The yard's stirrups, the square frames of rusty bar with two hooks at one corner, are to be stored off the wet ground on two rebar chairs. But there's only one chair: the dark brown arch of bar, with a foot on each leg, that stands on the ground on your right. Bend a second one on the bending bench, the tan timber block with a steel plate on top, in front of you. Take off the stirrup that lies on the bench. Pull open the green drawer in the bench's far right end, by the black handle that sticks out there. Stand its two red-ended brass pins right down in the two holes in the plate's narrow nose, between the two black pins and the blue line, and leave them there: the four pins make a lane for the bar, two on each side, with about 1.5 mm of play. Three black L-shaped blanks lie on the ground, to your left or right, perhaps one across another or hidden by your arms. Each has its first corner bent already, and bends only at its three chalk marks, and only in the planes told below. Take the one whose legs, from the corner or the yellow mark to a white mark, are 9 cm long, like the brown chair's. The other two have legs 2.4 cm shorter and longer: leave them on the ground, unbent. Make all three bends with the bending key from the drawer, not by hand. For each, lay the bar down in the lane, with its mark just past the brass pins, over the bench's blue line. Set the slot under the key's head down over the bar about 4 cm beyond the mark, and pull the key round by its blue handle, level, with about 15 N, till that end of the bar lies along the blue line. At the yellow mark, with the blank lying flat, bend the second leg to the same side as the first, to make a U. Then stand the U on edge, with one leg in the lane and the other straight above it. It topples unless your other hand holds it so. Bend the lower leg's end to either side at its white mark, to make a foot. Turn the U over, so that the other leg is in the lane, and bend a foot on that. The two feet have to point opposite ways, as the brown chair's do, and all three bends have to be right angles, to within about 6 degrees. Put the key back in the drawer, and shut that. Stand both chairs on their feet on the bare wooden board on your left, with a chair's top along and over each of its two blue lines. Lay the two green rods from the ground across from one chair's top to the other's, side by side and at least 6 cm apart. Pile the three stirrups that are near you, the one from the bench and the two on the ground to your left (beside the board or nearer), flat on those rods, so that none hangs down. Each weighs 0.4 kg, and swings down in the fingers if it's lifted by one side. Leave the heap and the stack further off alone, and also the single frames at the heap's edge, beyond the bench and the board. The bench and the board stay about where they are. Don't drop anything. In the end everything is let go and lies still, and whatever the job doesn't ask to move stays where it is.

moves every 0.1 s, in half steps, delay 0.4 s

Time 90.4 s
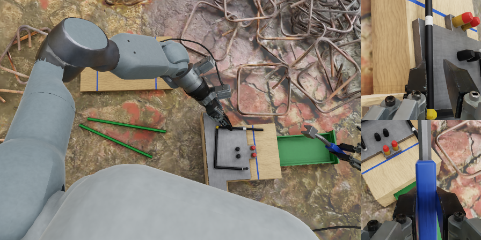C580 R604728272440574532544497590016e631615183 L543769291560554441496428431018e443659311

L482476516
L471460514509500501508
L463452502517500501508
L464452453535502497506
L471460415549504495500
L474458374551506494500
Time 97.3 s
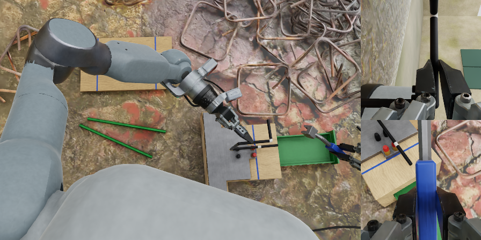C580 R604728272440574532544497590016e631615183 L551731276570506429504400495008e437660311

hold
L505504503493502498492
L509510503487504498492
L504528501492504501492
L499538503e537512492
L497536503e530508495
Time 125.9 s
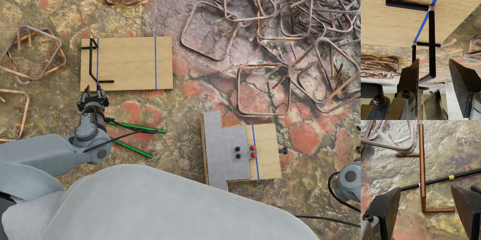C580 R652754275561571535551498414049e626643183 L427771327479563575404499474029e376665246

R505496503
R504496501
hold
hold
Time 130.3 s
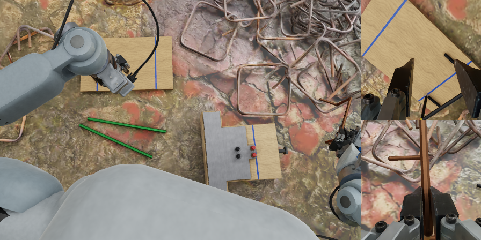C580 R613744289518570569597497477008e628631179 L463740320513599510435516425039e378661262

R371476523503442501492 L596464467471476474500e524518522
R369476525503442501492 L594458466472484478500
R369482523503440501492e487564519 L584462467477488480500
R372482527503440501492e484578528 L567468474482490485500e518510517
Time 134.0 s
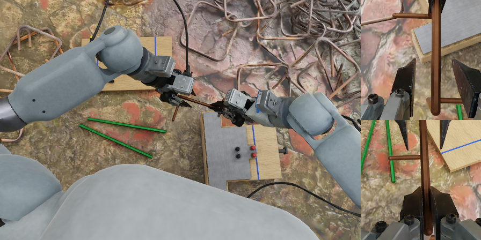C580 R522735303432570523530497595008e619662212 L510737304552583482471498404035e392673270

L500500500500500500492
L500500500500500500492
L500500500500500500492
hold
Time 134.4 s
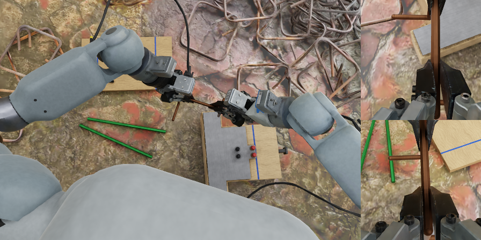C580 R522735303432570524530497595008e619662212 L511737304552583482470498405008e392673270

hold
hold
hold
R500500500500500500527
R500500500500500500527
R500500500500500500523
R501500502500500500507
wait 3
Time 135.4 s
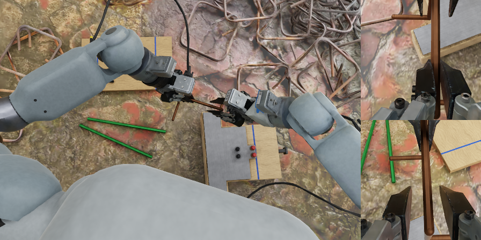C580 R522735303432570523530497595033e619662211 L511738304552583482470498405008e392673270

hold
R511488496
R523476493
R546458487499504498500 L483500506
R559444481499508498500 L466500511
R569452474499526496500 L447504532499482503492
R567468468498542494500 L446506547497466503492
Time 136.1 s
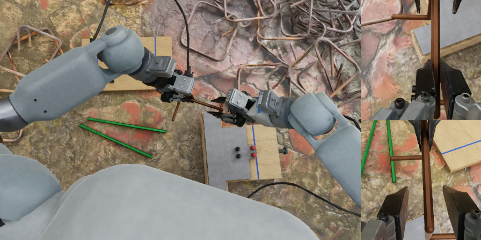C580 R524733302432570523530497595034e621659209 L511737304552583482470498405008e391673270

R563484454494552494500 L453510557494450502492
R559488454494558494500 L465508560494438500492
R560498451494562494500 L468510558493434498492
R557502450492562494500 L472510557495436497492
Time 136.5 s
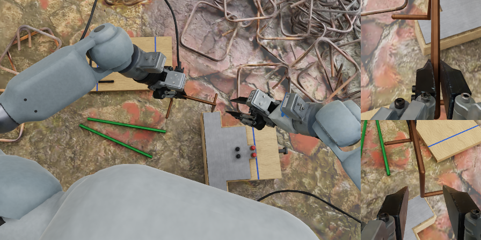C580 R539724299440572535548497588034e626648198 L503738310553584487482497402008e388672265

R557510450490560495500 L472516557496436499492e439404551
R557512454491560497500 L454528561497430505492e454426540
R555520457491558499500 L451538556497424505492e487484498
R552522458491556499500 L457540550499424504492
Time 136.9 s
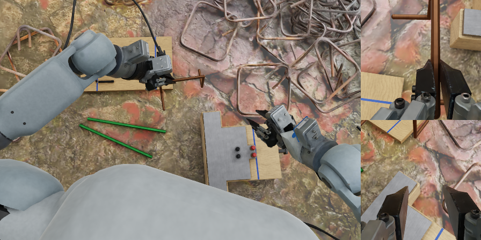C580 R553723291465576555582497557034e628636183 L498739323557581507526491404008e384671258

R543520465491546499500 L467540540501430504492
R529516472494536502500 L474536536501434502492e548568461
R518510484498524501500 L471538539501436504492e556560478
R510508486498514501500 L471540541502436508492
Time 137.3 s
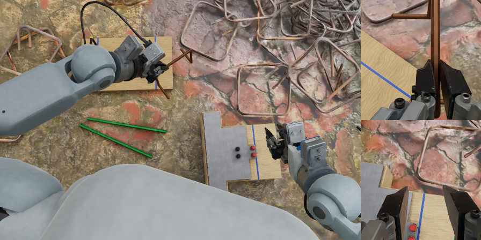C580 R567726283493579560599497516034e628631178 L490745337544583534569492428008e381667259

R501504491498506501500 L476542537502436506492
R498502494 L474544538501438504492e585556502
R495502497 L476548529499454504492e554528523
R497502497 L485542524502472506492
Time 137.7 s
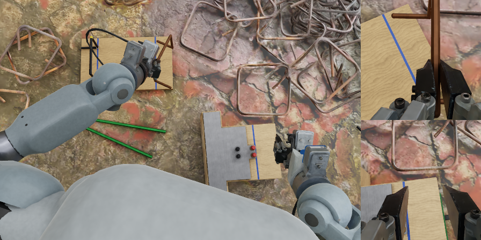C580 R572728280504581559600497497034e627633177 L483753345521584551595496469008e393680252

L493532511501488504492
L496522506
L496508508
L500500506e495496512
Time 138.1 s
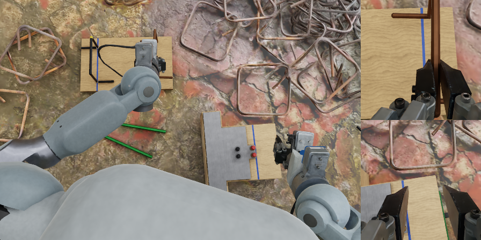C580 R572729279504581558600497497034e627634177 L479762351501584555600498502008e406690250

L502496506e495496512
L498494507
L497496505
L497496505
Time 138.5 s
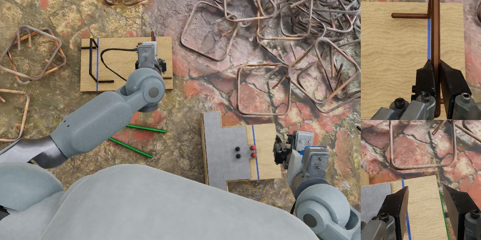C580 R572729279504581558600497497034e627634177 L478765351500584555600498503008e408691251

L499496504
L499498503
hold
hold
hold
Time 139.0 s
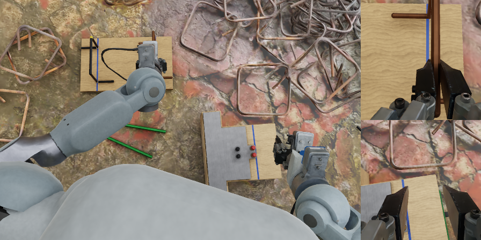C580 R572729279504581558600497497034e627633177 L478765352499584555600499503008e408691252

hold
L500510500499500498492
L497520499497498497492
L495522497
L499520498
L504514499
L502512499
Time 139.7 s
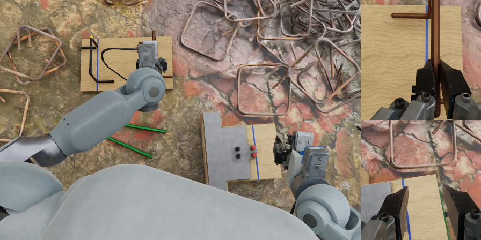C580 R572729279504581558600497497034e627633177 L478766352500583555600498503008e408691252

L502506499e494496508
L502506499e494496508
hold
hold
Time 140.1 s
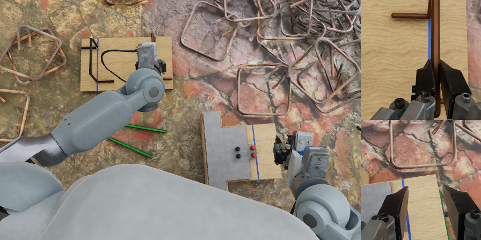C580 R572729279504581558600497497034e627633177 L478769352500584554600498504008e408691252

hold
hold
L502500499500500500522
L502500499500500500522
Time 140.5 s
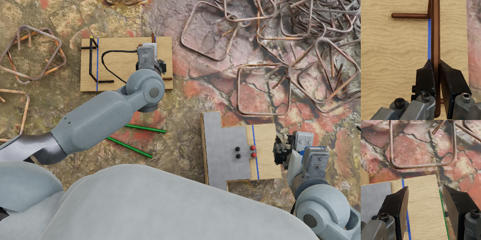C580 R572729279504581558600497497034e627633177 L478770352500584554600498504008e408690253

L500500500500500500519
L499502498500500500506
hold
hold
hold
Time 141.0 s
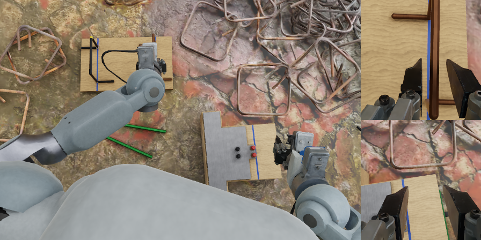C580 R572729279504581558600497497034e627633177 L478770352500584554600497504028e408690253

L501486489
L500470481
L500446468500506500500
L499432458499510498500
L498438448497528499521
L497450444496542499521e400424515
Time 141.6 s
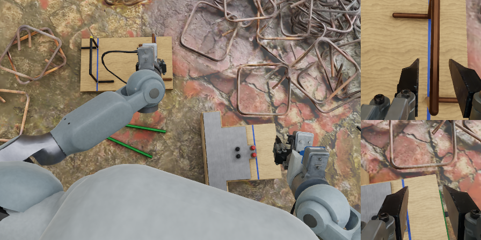C580 R572729279504581558600497497034e627633177 L478768351500584554600498504029e406690253

L487464441494554502515e385394535
L489470439494564502500
L486476437495566504500
L484480436496564506500
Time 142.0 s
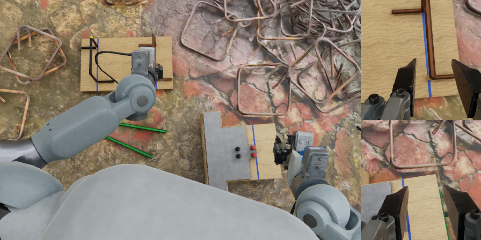C580 R572729279504581558600497497034e627633177 L477757341509585552599497487046e393680252

L485486433494564506500e445378545
L482488437496564506500e460386544
L479490442498562507500
L482496438496562508500
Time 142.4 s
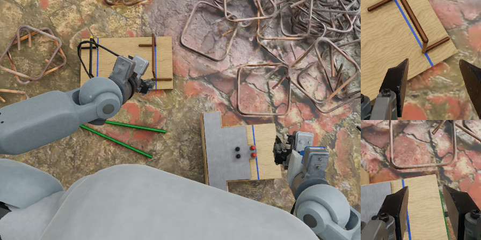C580 R572729279504581558600497497034e627633177 L475752327529587539582498443049e375657259

L482500438496562508500
L477504442498562507500
L478506444498560507500
L479506448500556506500
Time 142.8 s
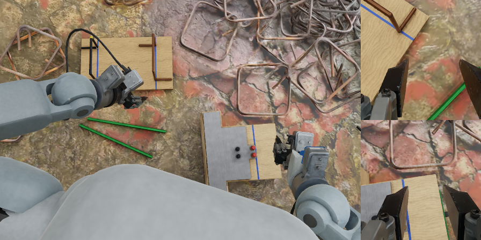C580 R572729279504581558600497497034e627633177 L473750313540590520548498412049e368639264

L485504461501546504500
L487506466499536504500
L492504482501524504500
L498500488501514502500
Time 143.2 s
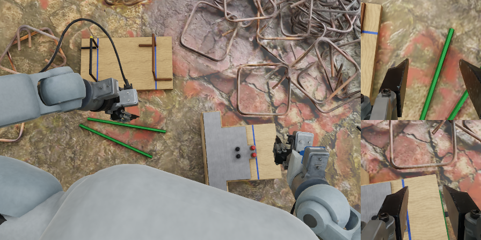C580 R572729279504581558600497497034e627633177 L469751301540591502510498400049e367633266

L501498496500506500500
hold
hold
hold
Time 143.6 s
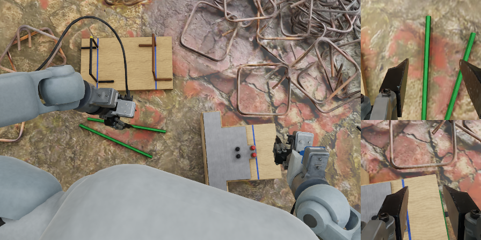C580 R572729279504581558600497497034e627633177 L466752294537593493486498401049e367633267

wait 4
L494518502500500500479
L486536502500500500479
L462576506500500500484
L446608509501498502495
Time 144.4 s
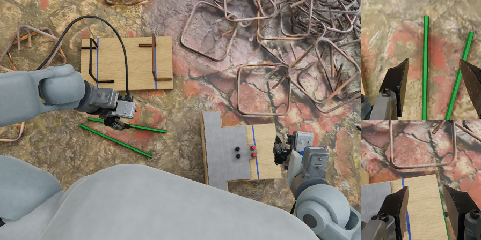C580 R572729279504581558600497497034e627633177 L466752294537593493485498401049e367633267

L432630511
L432632511
L444618510
L460600507
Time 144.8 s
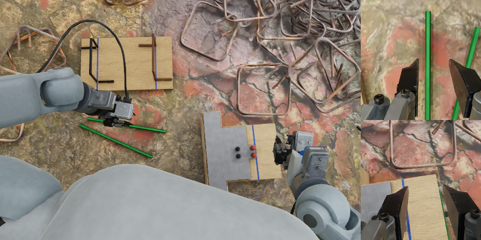C580 R572729279504581558600497497034e627633177 L464761295539592493483500401029e368637267

L486572502
L500554500
L504532499
L503518501
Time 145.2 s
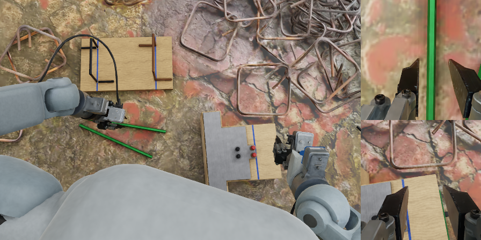C580 R572729279504581558600497497034e627633177 L454787296538592493484499401028e373649267

L497510505
L501506502
L499504503500500500471
L499502503500500500471
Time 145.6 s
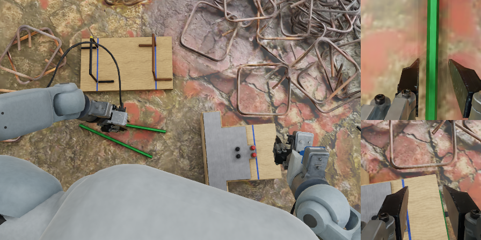C580 R572729279504581558600497497034e627633177 L455794296537592493485499401028e376655267

L497502503500500500481
L496502501500500500489
L496502501501500502489
L496502501501500502489
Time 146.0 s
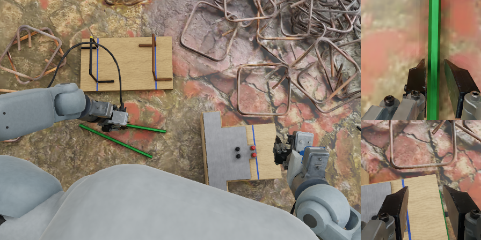C580 R572729279504581558600497497034e627633177 L455795296538592493485499401015e377656267

hold
hold
hold
hold
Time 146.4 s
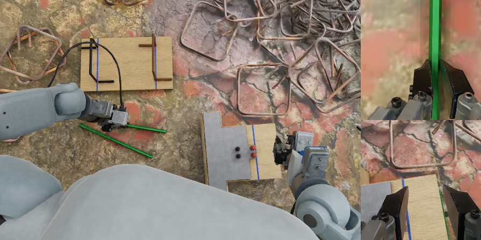C580 R572729279504581558600497497034e627633177 L455795296538592493485498401011e377656267

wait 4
L496484501
L496466501
L503430503
L513404502
L514398529501498496490
L515402552501496496490
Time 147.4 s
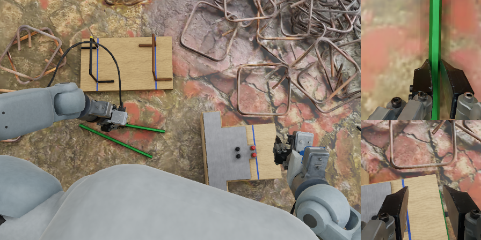C580 R572729279504581558600497497034e627633177 L453792297536593493485499401011e375653267

L510406583501494497490
L508410596501494497490
L507418605501492497490
L503426608501492497490
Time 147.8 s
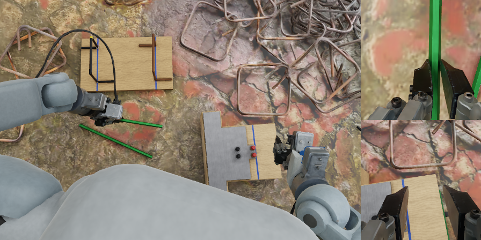C580 R572729279504581558600497497034e627633177 L453775301536593493487498401011e371643268

L499442614502490499490
L500454618502490499490
L501476620501490497490
L499494626504490499490
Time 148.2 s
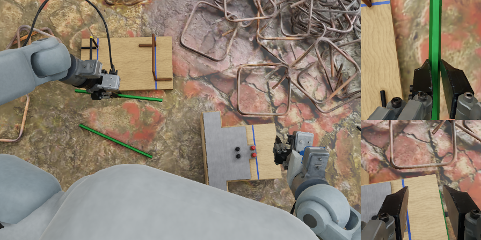C580 R572729279504581558600497497034e627633177 L453759320537593494491497400011e371640271

L494512626502488499490
L495520628502488499490
L493534597500490500490
L494544561500494500490
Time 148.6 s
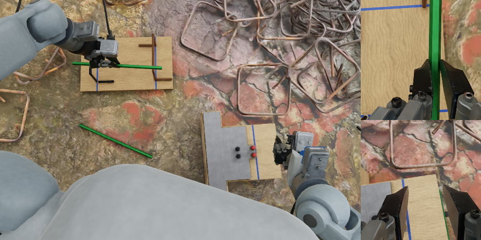C580 R572729279504581558600497497034e627633177 L453755343537593497498498400011e377645278

L493542525
L497530509
L499516504
L503510501
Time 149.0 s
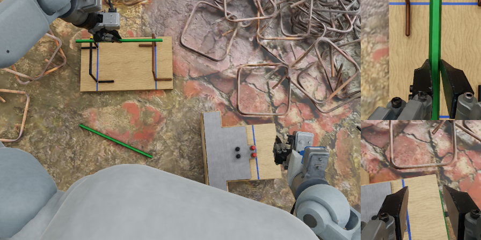C580 R572729279504581558600497497034e627633177 L453761362538593500503499400011e387654286

L504506501
L504504499
L504502499
L504502499
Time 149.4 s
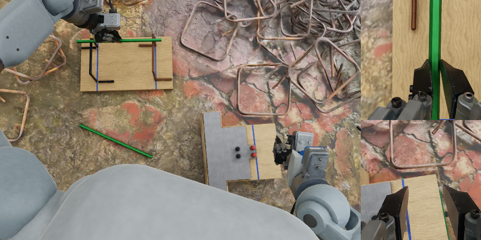C580 R572729279504581558600497497034e627633177 L452766363537593500504499400011e390656288

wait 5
L501500497499500498521
L501500497499500498521
L499500498500500500518
L499498503500500500506
hold
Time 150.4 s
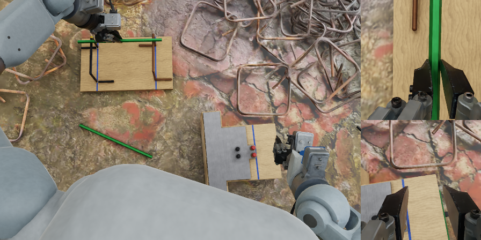C580 R572729279504581558600497497034e627633177 L452766363538593500504499400012e391657288

hold
hold
L494482500
L485466500
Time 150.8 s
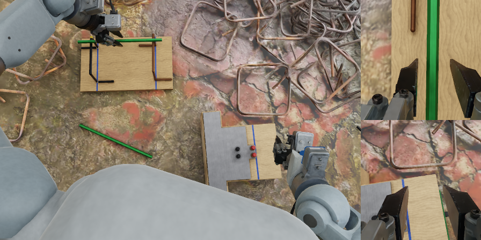C580 R572729279504581558600497497034e627633177 L452767363538593500504498400031e391657288

L478444490500500500518
L478430478500502500518
L493438433500510500514
L511454396500516500500
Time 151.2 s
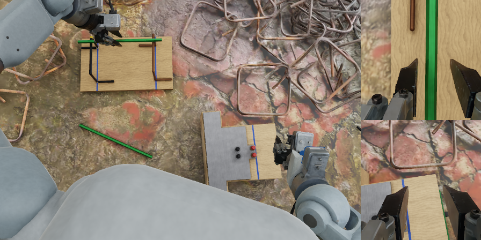C580 R572729279504581558600497497034e627633177 L451765363538593500503498400031e389655287

L523466371499520498500
L524468366499522498500
L521474363498520501500
L523480362497520499500
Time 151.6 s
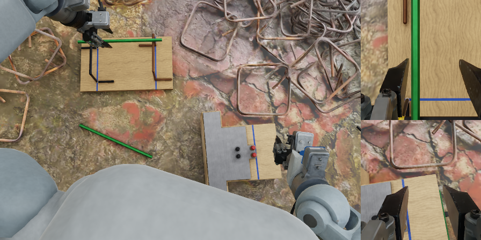C580 R572729279504581558600497497034e627633177 L447753355537593499501499400049e380646282

L521490363497520499500
L519498364497520499500
L520508361497520499500
L518516360498520501500
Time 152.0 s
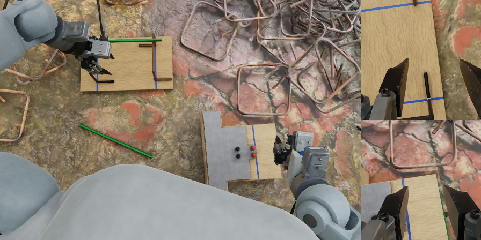C580 R572729279504581558600497497034e627633177 L450746327537593494486499401049e369633272

L517520364498520501500
L517522371497518499500
L514518393497514499500
L509514411497512499500
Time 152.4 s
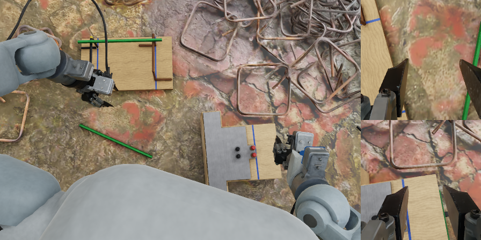C580 R572729279504581558600497497034e627633177 L453747305536593490475499403049e366625267

L505510444498508501500
L502506461
L503504482
L501502491
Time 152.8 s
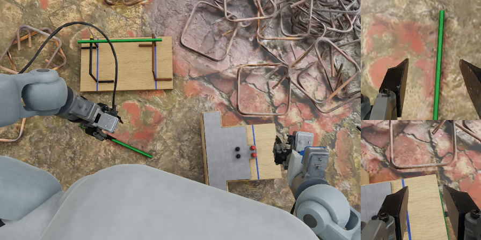C580 R572729279504581558600497497034e627633177 L456751281535592485463499407049e365622265

hold
hold
L494518502500500500478
L487536504500500500478
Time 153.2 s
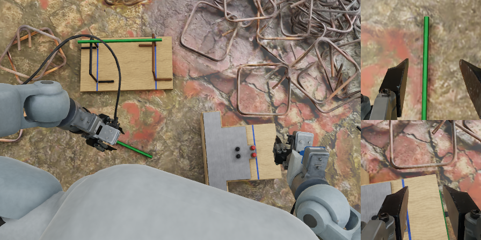C580 R572729279504581558600497497034e627633177 L456752276534592484462498408049e365622265

L466576513500500500484
L452606520
L438628524
L435632527
